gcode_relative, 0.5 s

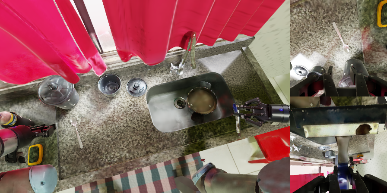R 379 -460 239, 39 83 -41, -89 45 5, 25. L 514 343 261, 38 -22 -90, 30 95 -10, 42. Camera 289 -16 919, 36 -9 -93, -25 -97 0

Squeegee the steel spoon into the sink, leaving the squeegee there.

T1 G91 G1 X0.0 Y0.0 Z0.0 A0.0 B0.0 C0.0 S0.2
T2 G91 G1 X77.3 Y-239.0 Z35.0 A-9.6 B-10.5 C-26.6 S42.3
